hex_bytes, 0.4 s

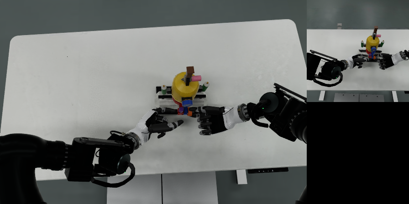R 118 861 238, -90 5 42, -5 98 -20, 27, tips -42 125 188, -45 173 205, -49 122 152, -69 128 142, -89 134 133. L 72 829 215, 93 -4 37, -25 66 71, 59, tips 37 84 198, 40 174 210, 44 111 155, 66 115 148, 87 119 142. Camera 959, 0 95 30, 100 0 0

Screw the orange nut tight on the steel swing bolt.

7FB7FA8077F87F67EADE6800800800800800800800800800800800800800800800800800800800800800639800800800800800800800800800800800800800800800
